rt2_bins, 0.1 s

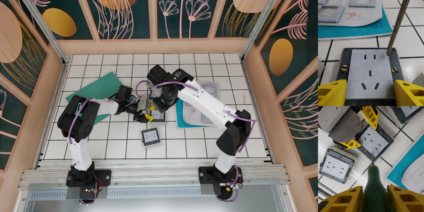R 268 -45 200, 18 14 -97, 66 -75 1, 26. L 306 11 49, -8 -90 -43, -100 8 1, 50. Camera -142 -20 933, 49 -1 -87, -2 -100 0

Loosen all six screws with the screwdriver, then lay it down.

0 128 128 128 128 127 127 255 128 128 128 128 128 128 131
